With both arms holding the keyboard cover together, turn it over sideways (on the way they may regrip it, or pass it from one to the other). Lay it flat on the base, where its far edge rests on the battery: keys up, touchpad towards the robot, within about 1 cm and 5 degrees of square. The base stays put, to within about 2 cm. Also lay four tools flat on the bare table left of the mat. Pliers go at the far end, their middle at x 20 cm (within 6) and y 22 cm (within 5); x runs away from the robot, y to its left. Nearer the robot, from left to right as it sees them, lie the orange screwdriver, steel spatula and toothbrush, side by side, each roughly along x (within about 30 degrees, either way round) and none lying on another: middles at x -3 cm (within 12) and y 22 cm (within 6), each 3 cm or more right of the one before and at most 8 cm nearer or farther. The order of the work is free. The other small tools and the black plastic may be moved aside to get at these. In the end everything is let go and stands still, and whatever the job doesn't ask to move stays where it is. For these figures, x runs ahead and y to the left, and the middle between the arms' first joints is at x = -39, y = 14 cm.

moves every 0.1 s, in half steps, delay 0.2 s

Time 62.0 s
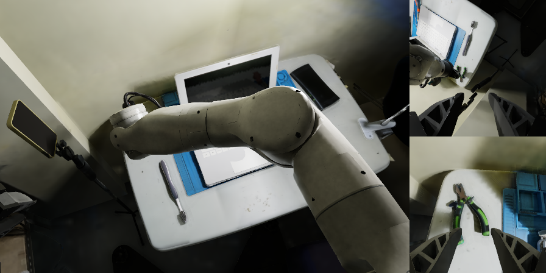C565 R459700344487590542590493543042e533603302 L424629276522589540439545434034e399601176

R579430485494490500500
R541454491496492501500
R506478502
R492492499
R493492502
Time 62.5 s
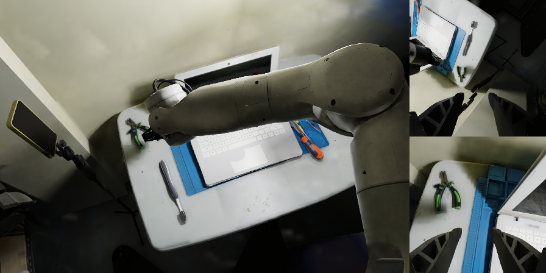C565 R476687340484592535587496550042e554590308 L424629276522589540439545434034e399601176

R492494504
R494492504
R497496503
hold
hold
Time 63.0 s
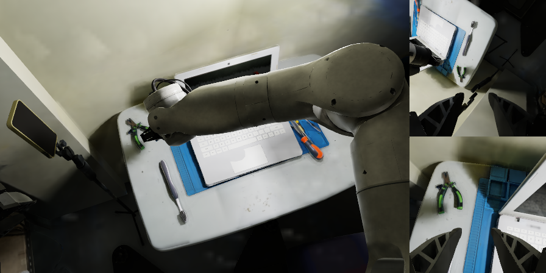C565 R475686340484592535586496550042e554590308 L424629276522589540439545434034e399601176

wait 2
R511500512503500499500e506498500
R542496544509500499500e525488500
R589494581516500497500e553474499
R638490610520500492500e578462495
R678488616518498489500e596456486
R714486604517498487500e613454473
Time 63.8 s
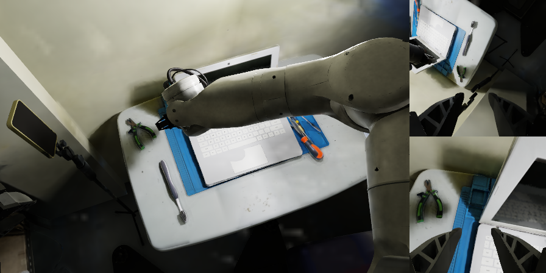C565 R487685352484589543586491551042e562587307 L424629276522589540439545434034e399601176

R739492575511498487500e624458460
R745506531500498487500e624466445
R741522487493500489500e622478432
R716538443485500495500e615492423
R681554403478500501500e602504417
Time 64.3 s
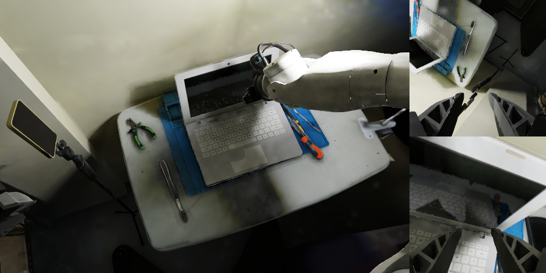C565 R544684371491586550582478553042e591578298 L424629276522589540439545434034e399601176

R637562382475498506500e587516418
R592564373473496510500e570524425
R556556384477498511500e553526438
R527544408482498511500e535524453
R510526444489498507500e520516473
